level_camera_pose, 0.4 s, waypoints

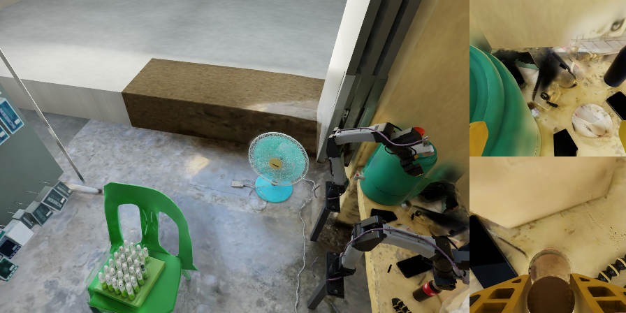R 834 1124 376, 47 87 -13, -30 1 -95, 28. L 835 924 821, 81 56 -17, -22 2 -98, 94. Camera 1328, 0 73 69, 100 0 0
R709781344547587487470501405028 L709731455581556483478502402094

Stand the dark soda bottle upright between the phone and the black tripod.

R710782343548587486470500404067
